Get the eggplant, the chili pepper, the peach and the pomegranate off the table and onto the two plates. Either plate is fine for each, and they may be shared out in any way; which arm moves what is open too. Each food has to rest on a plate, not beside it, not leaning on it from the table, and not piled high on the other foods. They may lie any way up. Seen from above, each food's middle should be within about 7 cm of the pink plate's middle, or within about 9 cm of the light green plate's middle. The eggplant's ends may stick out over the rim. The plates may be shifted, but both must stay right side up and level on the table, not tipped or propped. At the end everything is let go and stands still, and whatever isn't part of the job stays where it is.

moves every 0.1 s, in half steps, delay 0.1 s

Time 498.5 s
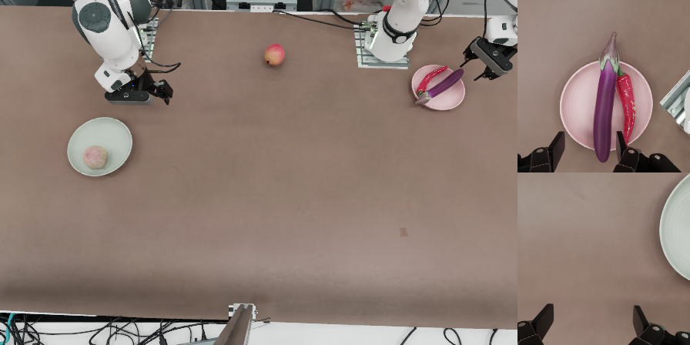C571 R418723385506600499400506506089e363587469 L676718410492599508438489578060e627592495

R570496568
R572498567
R573500568499504499500
R573502568
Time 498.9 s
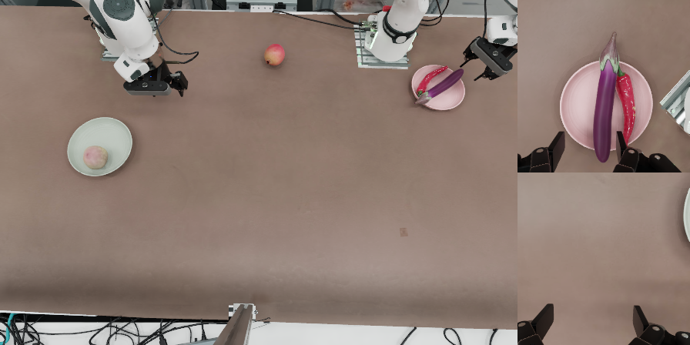C571 R429723393505600498400505505089e364587469 L676718410492599508438489578060e627592495

R575504567
R576506565500504500500
R576508562
R579510559
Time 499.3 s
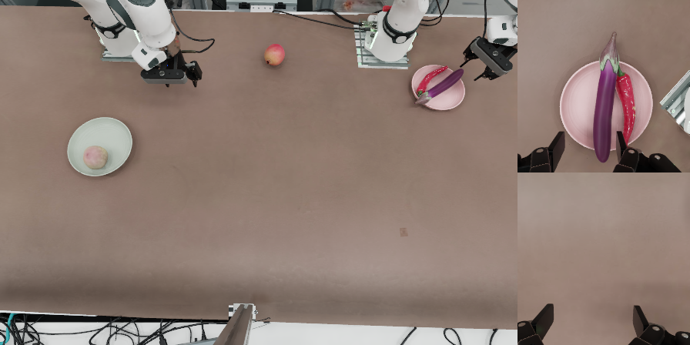C571 R438722401505600498400505505089e366587470 L676718410492599508438489578060e627592495

R581512556
R584514553
R584514553503504500500
R584514553
